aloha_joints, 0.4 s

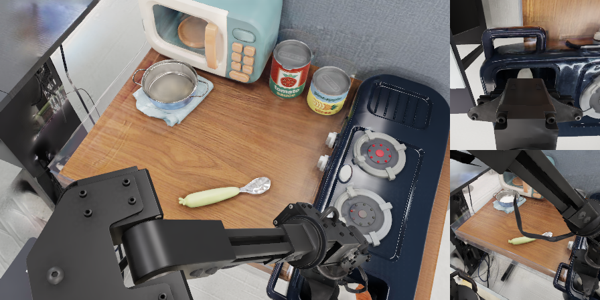R joints -41 12 37 -13 36 -123, 197 -201 38, 1 -16 -99, 100 1 1, 33. Camera 17 -136 615, 46 23 -86, 45 -89 0
[-0.724, 0.203, 0.642, -0.224, 0.636, -2.155, 0.65]

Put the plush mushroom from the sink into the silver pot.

[-0.721, 0.205, 0.643, -0.235, 0.642, -2.137, 0.00]
